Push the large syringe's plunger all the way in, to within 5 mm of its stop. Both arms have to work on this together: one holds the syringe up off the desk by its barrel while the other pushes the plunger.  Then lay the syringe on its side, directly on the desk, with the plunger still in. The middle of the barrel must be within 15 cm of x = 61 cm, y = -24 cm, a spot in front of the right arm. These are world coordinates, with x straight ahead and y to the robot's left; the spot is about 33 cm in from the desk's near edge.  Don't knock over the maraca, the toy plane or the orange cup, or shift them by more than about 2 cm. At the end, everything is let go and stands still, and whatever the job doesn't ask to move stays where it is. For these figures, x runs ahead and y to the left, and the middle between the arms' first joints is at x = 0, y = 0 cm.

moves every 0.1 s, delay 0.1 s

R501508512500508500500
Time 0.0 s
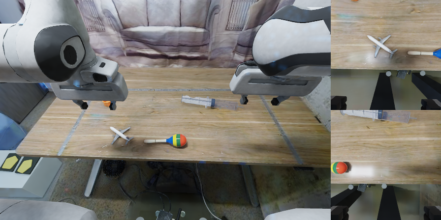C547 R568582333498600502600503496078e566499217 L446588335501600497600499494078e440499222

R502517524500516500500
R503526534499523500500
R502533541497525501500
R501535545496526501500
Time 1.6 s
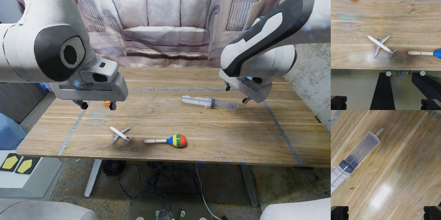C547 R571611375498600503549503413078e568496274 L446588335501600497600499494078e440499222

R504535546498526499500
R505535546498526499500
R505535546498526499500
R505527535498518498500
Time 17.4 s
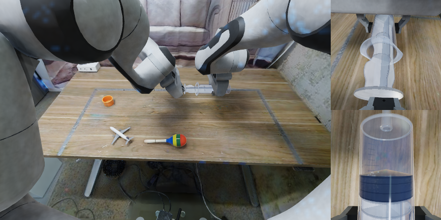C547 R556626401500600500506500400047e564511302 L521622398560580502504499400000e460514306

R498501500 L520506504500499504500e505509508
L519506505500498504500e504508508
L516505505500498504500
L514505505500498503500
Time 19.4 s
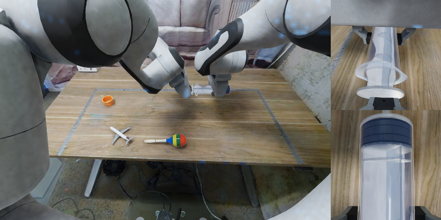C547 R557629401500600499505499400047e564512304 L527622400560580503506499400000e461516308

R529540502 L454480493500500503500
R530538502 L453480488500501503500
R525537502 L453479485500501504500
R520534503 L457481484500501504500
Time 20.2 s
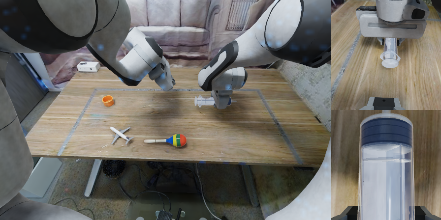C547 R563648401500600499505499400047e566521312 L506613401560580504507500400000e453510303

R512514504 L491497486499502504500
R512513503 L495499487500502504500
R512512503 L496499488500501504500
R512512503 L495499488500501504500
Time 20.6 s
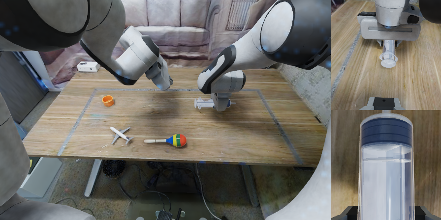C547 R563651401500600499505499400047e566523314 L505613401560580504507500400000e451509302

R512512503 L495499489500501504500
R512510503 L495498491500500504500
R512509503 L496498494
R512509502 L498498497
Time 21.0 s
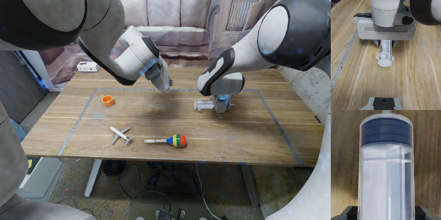C547 R563654401500600499505499400047e566524315 L504612398558581502504500400000e451508301

R512507502 Le494499500
R512505502 Le495501502
R512503502 L501502502
R512502503 L500502503
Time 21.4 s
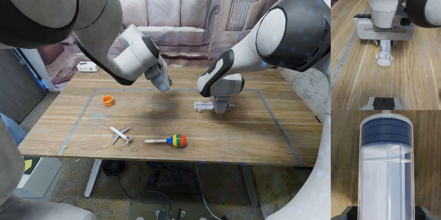C547 R564655401500600499506499400047e566525316 L504612397557582503506500400000e450507300

R510502502 L500502503
R507503501 L501502503
R502503500 L501502503
R499502500 L501502502
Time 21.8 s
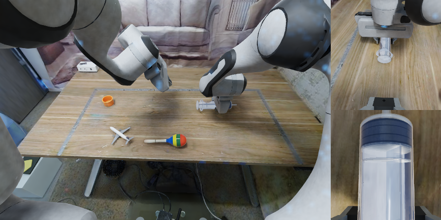C547 R567655402501600500506500400047e567525316 L504612397557582503506500400000e450507300

R498502499 L501502502
R498502499 L501502503
R498502499 L501501503
R498502499 L501501503
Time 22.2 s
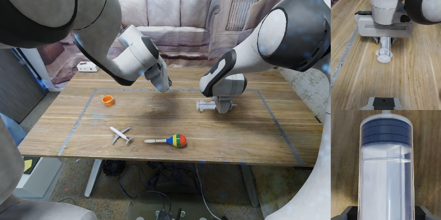C547 R567655402500600500506500400047e567525316 L504612397557582503506500400000e450507300

R498502499 L501500503
R498502499 L501499503
R498502499 L501499503
R498502499 L501499502
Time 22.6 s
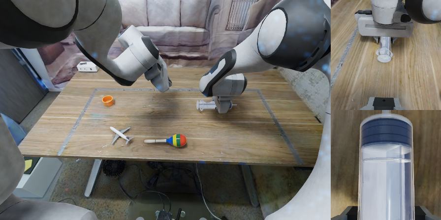C547 R567655402500600500506500400047e567525316 L504612398557582503506500400000e450507300

R498502499
R498502499
R498502499
R498502499
R498502499500500500531
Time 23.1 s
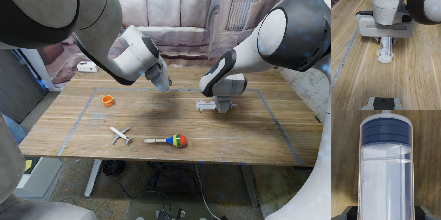C547 R567655402500600500506500400047e567525316 L504612398557582504506500400000e450507301

R498502499500500500531
R498502499500500500530
R499499500500500500510
R501495502
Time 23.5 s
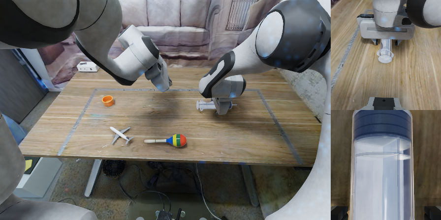C547 R566657401500600499506499400079e567526317 L504612398557582504506500400000e450507301

R501492503
R502492502
R502494500
R502495498
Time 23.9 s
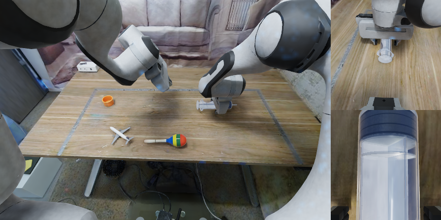C547 R566656402500600500506500400077e567526316 L504612398557582504506500400000e450507301

R502473497
R502450496
R501428496
R501416494
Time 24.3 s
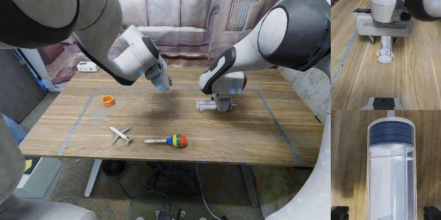C547 R566647404500600500506500400077e567522313 L504612398557582503506500400000e450507301

R501437491
R501464488
R501491487
R501506488
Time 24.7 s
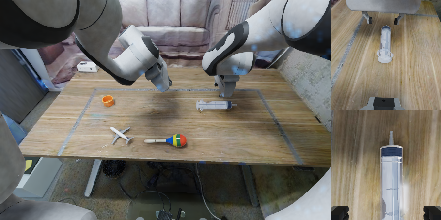C547 R566629404500600501506501400077e567514305 L504612398557582503506500400000e450507301

R501509492
R501504498
R500499503
R500498505
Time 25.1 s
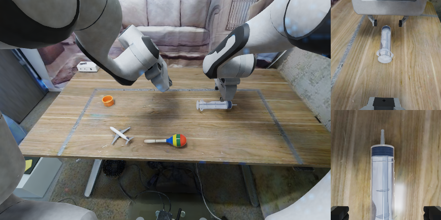C547 R567632400500600499506499400077e567513305 L504612398557582503506500400000e450507301

R499498504
R499498503
R500498503
R500498502
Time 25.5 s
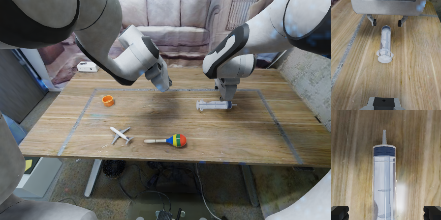C547 R566632401500600500506500400077e567513305 L504612398557582503506500400000e450507301

R500499502
R500499502
hold
hold
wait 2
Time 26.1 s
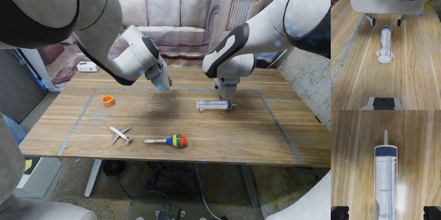C547 R566631401500600500506500400077e567513305 L504612398557582503506500400000e450507301

hold
hold
hold
hold
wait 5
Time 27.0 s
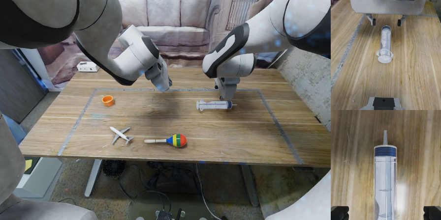C547 R566631401500600500506500400077e567513305 L504612398557582503506500400000e450507301

hold
hold
hold
hold
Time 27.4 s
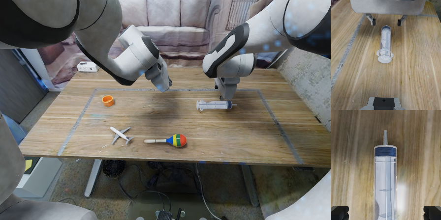C547 R566631401500600500506500400077e567513305 L504612398557582503506500400000e450507301

done
